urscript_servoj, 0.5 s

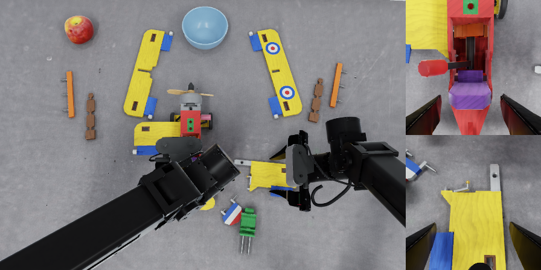R joints 4 103 54 -34 -39 -80, 306 -175 27, 5 64 -77, 100 -8 0, 75. L joints -52 106 80 -48 -21 -50, 297 20 93, 42 1 -91, 2 -100 0, 57. Camera 145 -8 766, 32 0 -95, 1 -100 0
servoj([0.0701, 1.7895, 0.9491, -0.5913, -0.6873, -1.3920]) # right
rq_move(46) # right
servoj([-0.9086, 1.8578, 1.4040, -0.8383, -0.3694, -0.8737]) # left
rq_move(96) # left

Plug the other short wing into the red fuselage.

servoj([0.1145, 1.8260, 0.9161, -0.4764, -0.6753, -1.3266]) # right
rq_move(51) # right
servoj([-0.8862, 1.8936, 1.3791, -0.7630, -0.3650, -0.8450]) # left
rq_move(102) # left
